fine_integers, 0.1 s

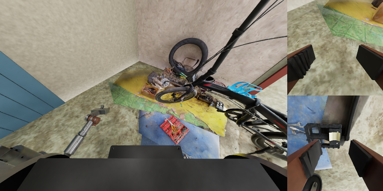R 62 -569 214, 0 -1 -100, -66 -75 1, 46. L 651 455 220, 73 0 -68, 1 -100 1, 72. Base. Camera 154 0 1004, 66 2 -75, 0 -100 -2
6228,-56902,21449,29361,-10998,16,4563,65055,45477,21955,28756,235,12444,7200,0,0,0

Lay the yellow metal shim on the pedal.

done
